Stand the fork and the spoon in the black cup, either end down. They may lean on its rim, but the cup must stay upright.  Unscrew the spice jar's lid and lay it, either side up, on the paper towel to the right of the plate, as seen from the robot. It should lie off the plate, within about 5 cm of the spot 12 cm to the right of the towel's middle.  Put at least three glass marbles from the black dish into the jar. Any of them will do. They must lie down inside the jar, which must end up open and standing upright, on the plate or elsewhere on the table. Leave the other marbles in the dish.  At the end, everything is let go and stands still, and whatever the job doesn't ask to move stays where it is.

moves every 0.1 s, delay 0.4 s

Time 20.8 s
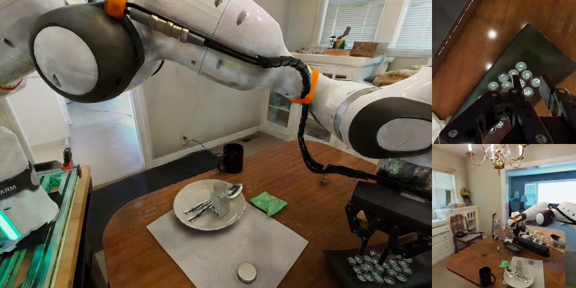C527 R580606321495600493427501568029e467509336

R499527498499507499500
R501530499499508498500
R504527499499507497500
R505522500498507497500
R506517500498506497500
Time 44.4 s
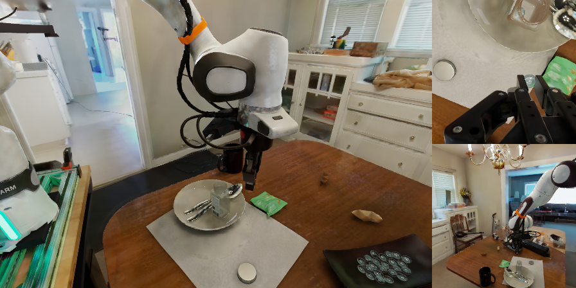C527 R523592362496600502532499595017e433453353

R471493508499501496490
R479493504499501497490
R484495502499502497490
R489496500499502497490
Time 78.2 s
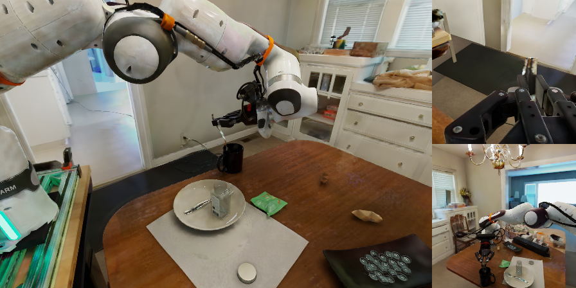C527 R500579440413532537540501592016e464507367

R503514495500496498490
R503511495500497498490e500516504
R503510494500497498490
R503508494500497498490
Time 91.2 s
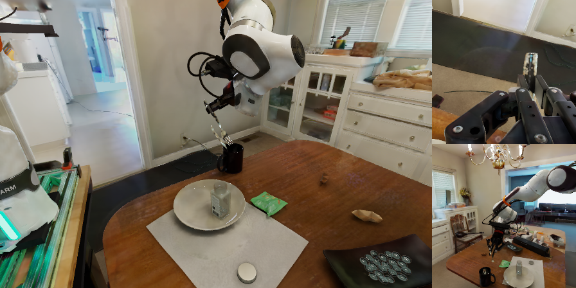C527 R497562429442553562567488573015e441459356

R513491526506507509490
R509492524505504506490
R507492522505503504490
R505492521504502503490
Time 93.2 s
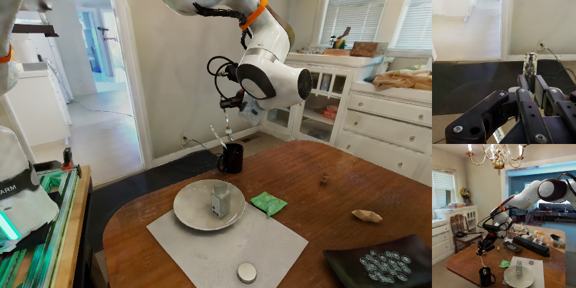C527 R508562446448535578583500555015e450470358

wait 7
R499501498
R499501498
R499501498
R499501498
R499501499
hold
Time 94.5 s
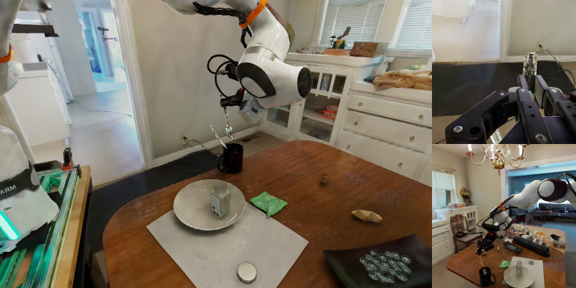C527 R509562446448534578583500555015e450470358

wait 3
R501513498
R501526497
R502537496
R503545497
R505549497
R506547497502498499490
R507537498502497499490
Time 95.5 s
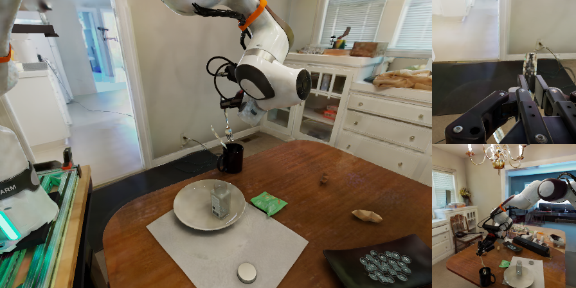C527 R508564445449535578584501554015e451471358

R509531499502497499490
R510526500502497498490
R509523501502497498490
R508521501502497498490
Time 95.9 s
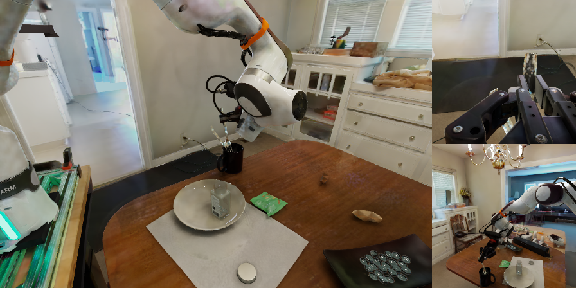C527 R508576443449535579585503553015e454476358

R506520501502497498490
R505519501501497498490
R505519502501497498490
R505519502501497498490
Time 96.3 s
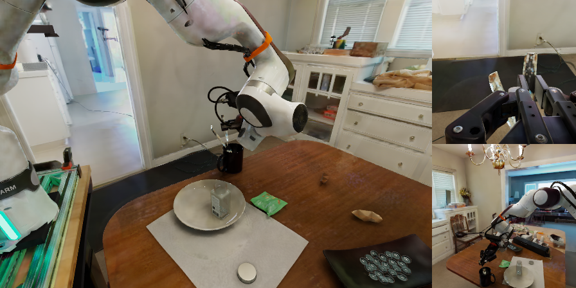C527 R509582442449534579585503553015e457480358

R504518502502497498490
R504515502502497498490
R503513503502497498490
R504510503501497498490
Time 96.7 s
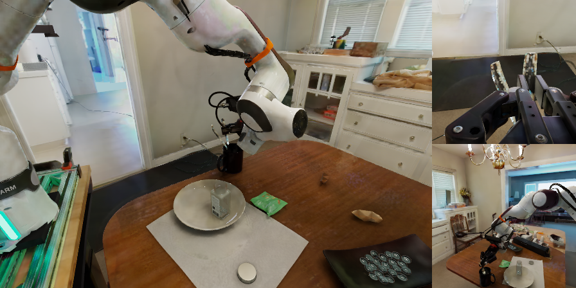C527 R509585442450534579585503553015e458482358

R504509503501497498490
R504508503501497498490
R504509503501497498490
R503508503501497499490
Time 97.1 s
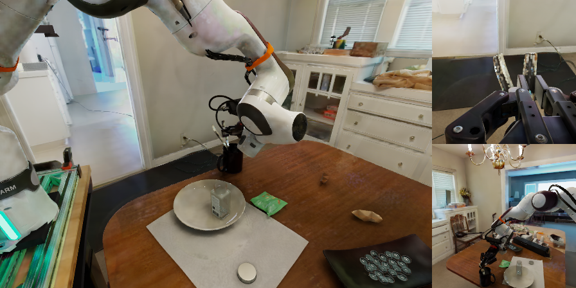C527 R509587442450534579585502553015e458484358

R502506502
R500503501
hold
R498496500
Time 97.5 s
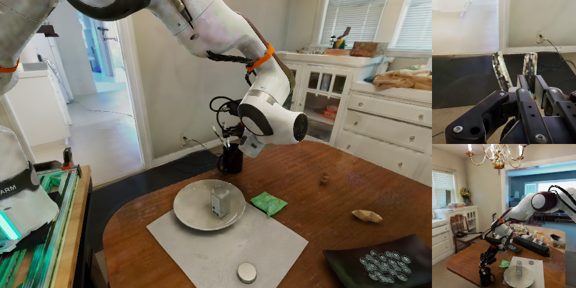C527 R510589442449535579584501554015e459485359

R498495499
R498496499
R499497499
R499498498
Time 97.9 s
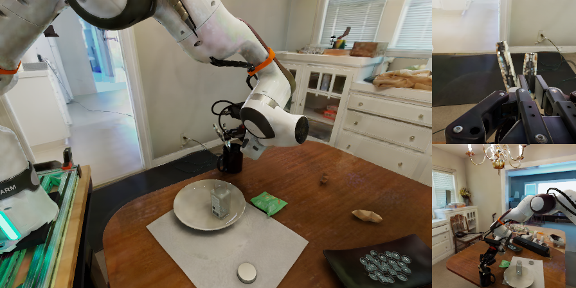C527 R511590443448535578583500555015e460487359

R499498498
R499498499500501500521
R499498499500501500521
R499498499500501500521
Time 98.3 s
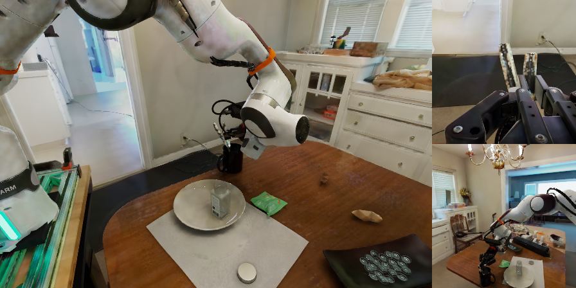C527 R511590443448534578583500556015e460487359

R499498499500501500513
R504489491
R509481483
R512473477
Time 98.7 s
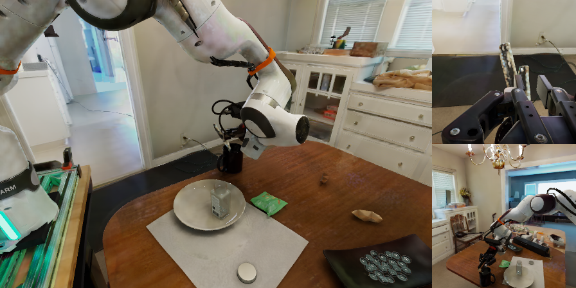C527 R511590443448534578583500556028e460487359

R514470474
R513470477498500501515
R511472481498500501515
R508473487498500501530
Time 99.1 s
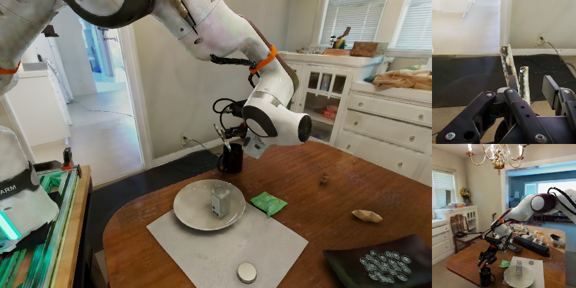C527 R512587441448534579583499555036e460486358

R507475491498499501520
R506475493498499501536
R506475494497500501528
R505483496497500501519
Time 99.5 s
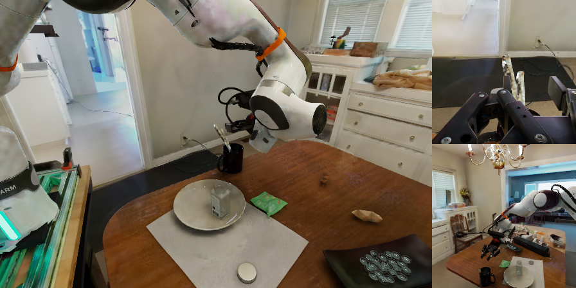C527 R516577433449533579584499555050e458482354

R503491497498500501508
R502498498
R501503499
R501504499
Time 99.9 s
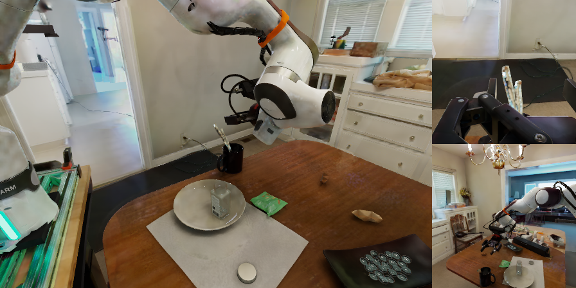C527 R518569431448533579583499555083e457479353

R501504499
R501503500
R501503501
R501502501
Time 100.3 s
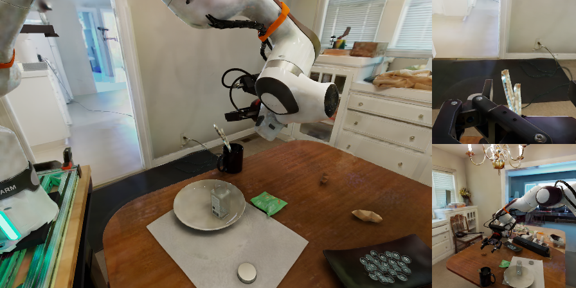C527 R518567431448533579583499555087e456477353

R501502501
R502502501
R502501501
R502501501
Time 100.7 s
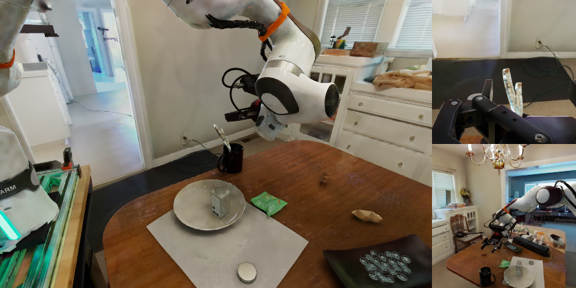C527 R518568430448534579583500555087e456478353

R502500501
hold
hold
hold
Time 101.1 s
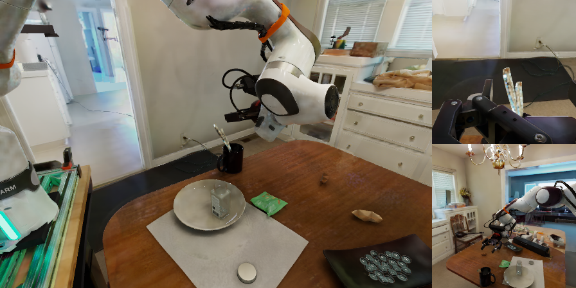C527 R518568430448534579583500555087e456478353

hold
hold
hold
hold
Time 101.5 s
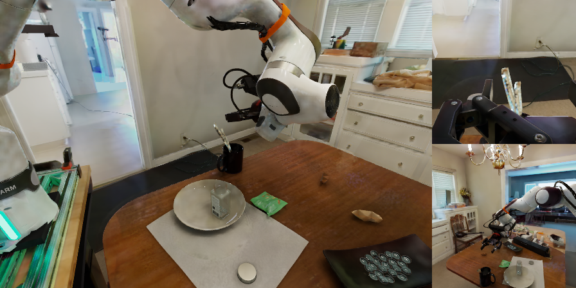C527 R518568431448534578583500555087e456478353

hold
hold
hold
hold
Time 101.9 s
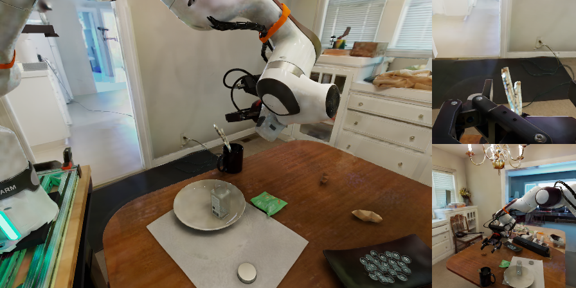C527 R518568431448534578583500555087e456478353

hold
hold
hold
hold
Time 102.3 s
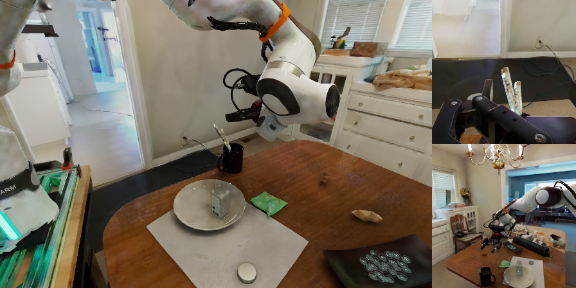C527 R518568431448534578583500555087e456478353

done
